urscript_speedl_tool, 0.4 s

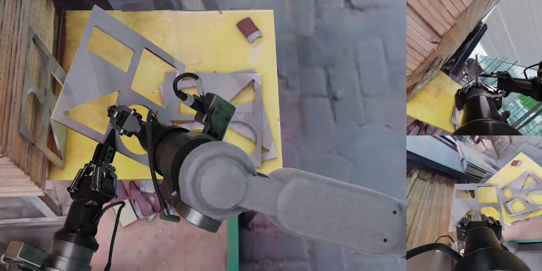R -138 828 346, -54 63 56, 69 71 -15, 34. L -149 836 317, 24 1 97, 68 -71 -16, 6. Camera 1069, 0 94 35, 100 0 0

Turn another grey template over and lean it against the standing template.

speedl(in_tool([0.028, -0.005, -0.094, 0.01, 0.01, 0.00]), a=5) # right
rq_move(154) # right
speedl(in_tool([-0.003, -0.001, 0.000, 0.00, -0.01, 0.00]), a=5) # left
rq_move(255) # left
